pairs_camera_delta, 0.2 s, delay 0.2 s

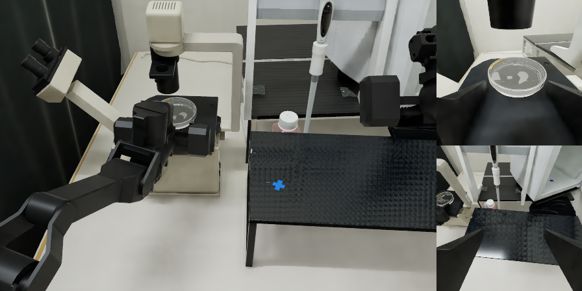R 269 -57 601, -1 -4 100, 100 -3 1, 86. L -100 -46 906, 13 -44 89, 99 10 -10, 86. Camera 769, 0 -72 -69

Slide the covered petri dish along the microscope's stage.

R: position x=+0 y=+0 z=+0 | L: position x=+1 y=-3 z=+4 rotation rx=+0.1 ry=+0.3 rz=+0.6 grip=+1
